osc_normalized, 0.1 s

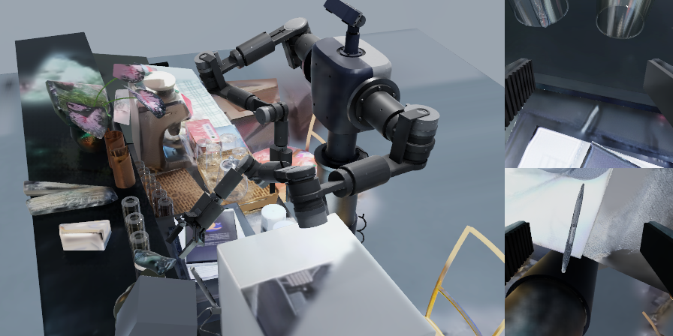R 221 -16 146, 4 13 -99, 39 -91 -11, 73. L 662 223 233, 74 19 -64, 23 -97 -2, 74. Camera 868 1475 1382, -28 -78 -56, -94 34 0

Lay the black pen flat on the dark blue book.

[-0.118, 0.046, -0.298, -0.036, 0.041, -0.153, -1.00, 0.000, 0.000, 0.000, 0.000, 0.000, 0.000, -1.00]
